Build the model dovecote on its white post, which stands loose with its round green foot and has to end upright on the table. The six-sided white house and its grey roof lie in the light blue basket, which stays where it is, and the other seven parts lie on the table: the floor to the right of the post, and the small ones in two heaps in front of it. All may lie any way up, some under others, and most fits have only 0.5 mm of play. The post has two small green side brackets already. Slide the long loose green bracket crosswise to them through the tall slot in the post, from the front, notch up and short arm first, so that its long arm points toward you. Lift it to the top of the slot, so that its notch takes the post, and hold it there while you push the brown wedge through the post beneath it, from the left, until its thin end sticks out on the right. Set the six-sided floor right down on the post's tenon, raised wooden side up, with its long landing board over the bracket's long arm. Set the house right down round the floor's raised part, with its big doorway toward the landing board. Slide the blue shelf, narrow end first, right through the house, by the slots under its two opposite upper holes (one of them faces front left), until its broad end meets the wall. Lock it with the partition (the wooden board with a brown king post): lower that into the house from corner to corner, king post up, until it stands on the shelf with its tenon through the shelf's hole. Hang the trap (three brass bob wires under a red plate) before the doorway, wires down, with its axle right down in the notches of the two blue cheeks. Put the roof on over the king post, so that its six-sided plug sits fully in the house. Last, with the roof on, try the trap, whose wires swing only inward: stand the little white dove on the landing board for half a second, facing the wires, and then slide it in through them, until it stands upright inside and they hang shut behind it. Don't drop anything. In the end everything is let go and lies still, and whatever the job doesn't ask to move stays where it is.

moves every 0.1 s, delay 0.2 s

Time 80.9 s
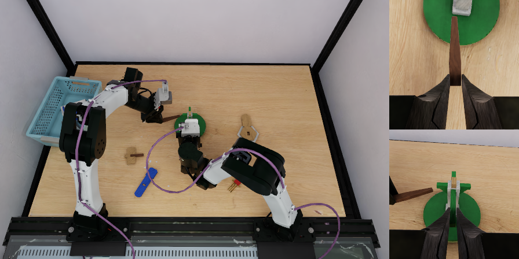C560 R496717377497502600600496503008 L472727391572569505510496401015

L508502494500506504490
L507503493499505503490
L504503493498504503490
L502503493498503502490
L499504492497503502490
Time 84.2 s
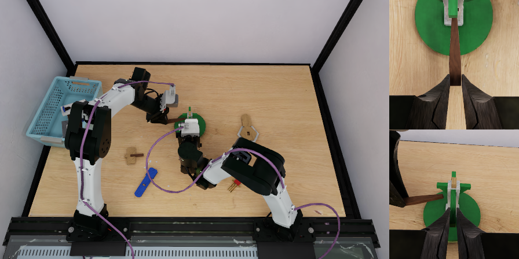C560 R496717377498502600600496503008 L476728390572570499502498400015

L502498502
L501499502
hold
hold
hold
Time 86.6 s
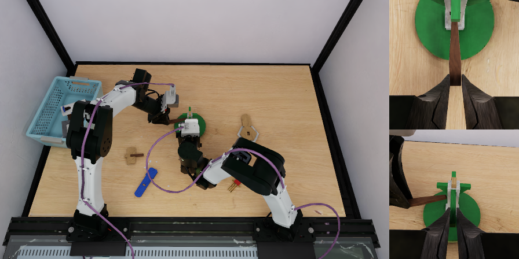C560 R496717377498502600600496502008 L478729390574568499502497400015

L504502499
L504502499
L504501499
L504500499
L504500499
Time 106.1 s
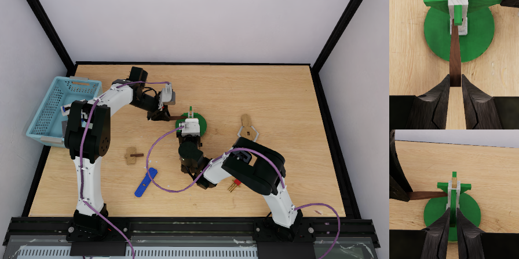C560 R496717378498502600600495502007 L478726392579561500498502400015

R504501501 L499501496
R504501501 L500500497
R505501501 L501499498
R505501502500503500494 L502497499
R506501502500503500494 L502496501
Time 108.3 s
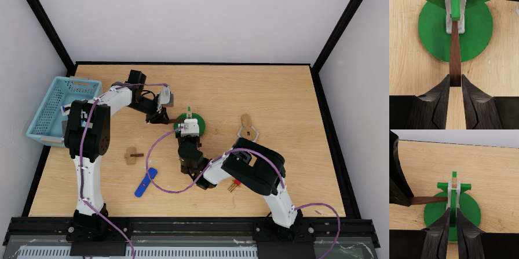C560 R495717377496502600600496504008 L477729391581559498499499400015

L498492499501499493490
L498493499501499494490
L498492500501499494490
L499492499500499495490
L499491499500499497490
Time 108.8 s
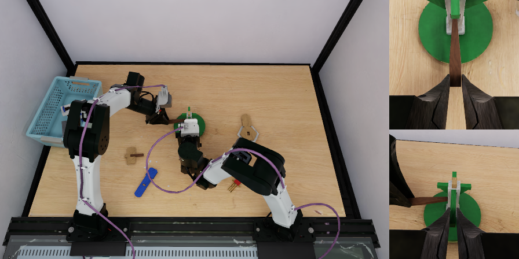C560 R495717377496502600600496504008 L477730391583555499499499400015

L500492499
L500492500
L500495501
L499499502
L499500502
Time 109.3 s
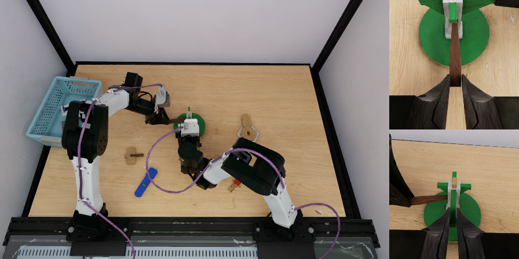C560 R495717377496502600600496504008 L477728390585552499500499400015

L499500502
L499500502
L498500502
L498500502
L499500502
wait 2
L498500502
L499501502
L501502501
L502502501
L501503501
L501504502
L501505502
L501505502
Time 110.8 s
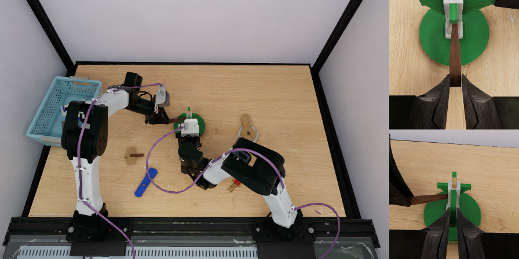C560 R495717377496502600600496504008 L477727390585552499500498400015

L501505502
L501505502
L501505502
L501505501
L501504500
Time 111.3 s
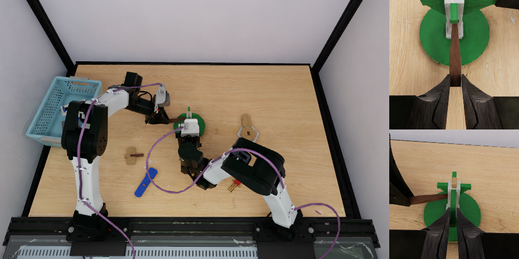C560 R495717377496502600600496504008 L477727390585552500500499400015

L501505498
L501504498
L501504498
L500503498
L500503498
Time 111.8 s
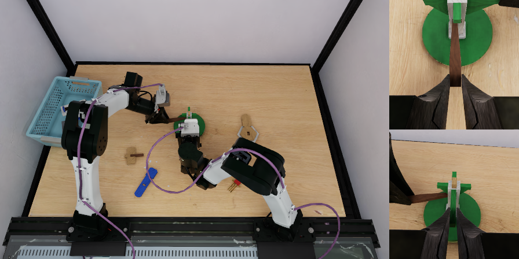C560 R495717377496502600600496504008 L477728391585552501501500400015

L500503498
L500503498
L500503498
L500503498
L500502498
L500502498
L500502498
L500502498
L500501498
L500502498
L500501498
L500501498
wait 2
L500502499
L500502499
L501503499
L501504499
L501503499499501501490
L501502500
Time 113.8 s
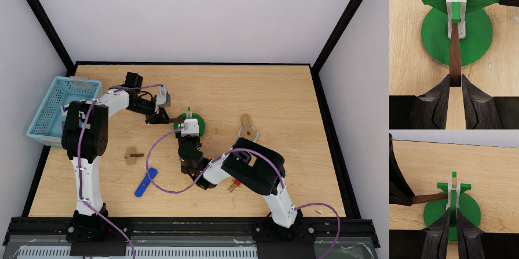C560 R495717377496502600600496504007 L478728390585553500500500400015

L500501500500500502490
L501501500499500503490
L501501500499500503490
L500501500500500503490
L500501501500500503490
L500501501500500503490
L500499501500500505490
L500498501500500507490
L500497500500500508490
L500497500500500509490
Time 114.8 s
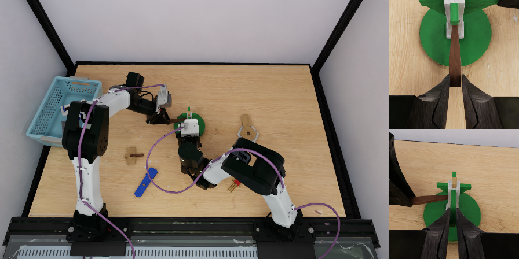C560 R495717377496502600600496504007 L478728390584555500500499400015

L500497500501500509490
L501496500501500509490
L500495500501499509490
L500493500501499509490
L501492500501499509490
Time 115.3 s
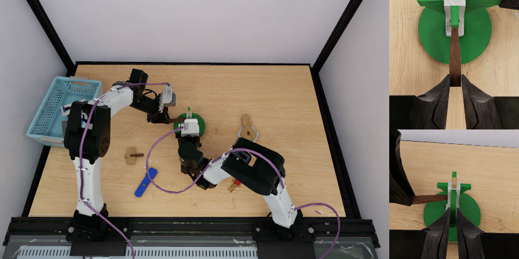C560 R495717377496502600600496504007 L478727390577563499500499400016

L501492500501499508490
L501492500501499508490
L501492500500499508490
L501492500500499506490
L502493500500499504490
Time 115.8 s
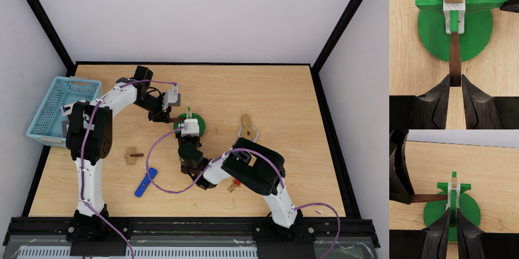C560 R495717377496502600600496504007 L478726390570571500500499400015

L502494500
L502494500500499501490
L502494500
L502494501
L502495501
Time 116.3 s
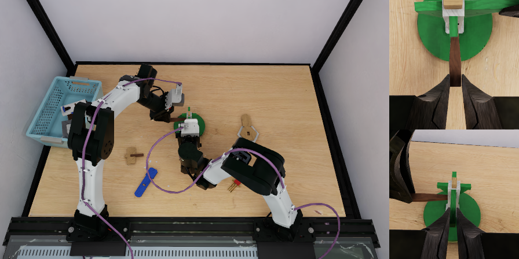C560 R495717377496502600600496504007 L479725390566575500500500400015

L502495501
L502495500
L502495501
L502495501
L502495501
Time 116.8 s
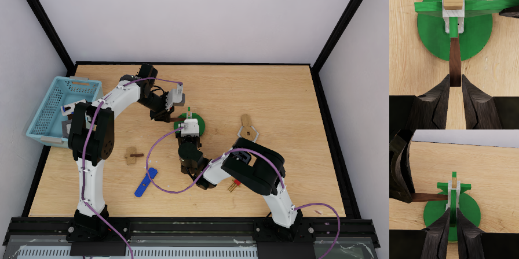C560 R495717377496502600600496504007 L479725390566575500501499400015

L502495501
L502495501
L502495501
L501495501
L502496501
L502495501501500500490
R500500500501500500494 L502495501501500501490
L502494501501500502490
L503495501501500503490
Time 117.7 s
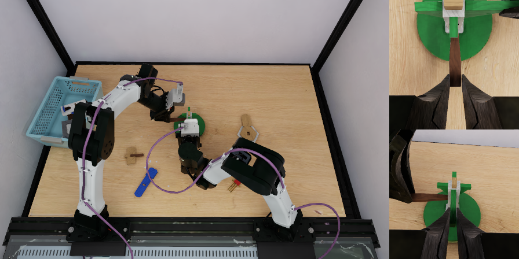C560 R495717377496502600600496504007 L479725390565576500501499400015

R500500500502500500494 L503495501501500503490
L503495502501501503490
R500500500503500501494 L505496502500501502490
L506498502
L508499502499501499490
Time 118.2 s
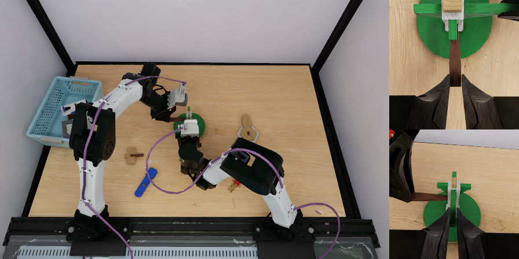C560 R495717377496500600600495504007 L479724390560580500502499400015

L510501502498500497490
L512502503499501496490
L514503503500501496490
L515504503501501496490
L517504504502501496490
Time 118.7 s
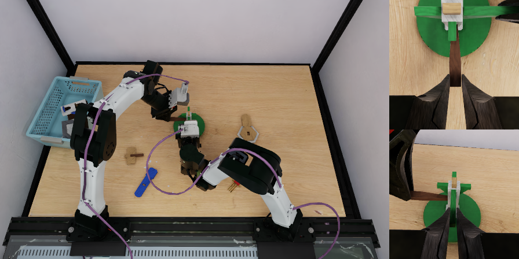C560 R495717377496499600600496504007 L479723389558582500502499400015

L517504504502502496490
L517504504503502496490
L516504504503502496490
L516504504503502496490
L516504504503502496490
